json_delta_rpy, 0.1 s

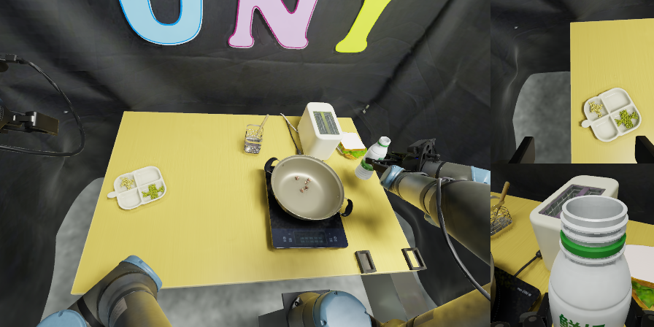R 489 -603 183, 71 42 -57, 47 -88 -6, 62. L 375 372 432, 50 3 -87, 0 -100 -4, 87. Camera 0 0 854, 56 -14 -82, -8 -99 12

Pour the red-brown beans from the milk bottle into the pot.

{"right": {"position": {"x": 1.0, "y": -4.0, "z": -16.1}, "rotation": {"roll": 0.3, "pitch": -1.7, "yaw": 0.5}, "grip": 0.25}, "left": {"grip": 1.00}}
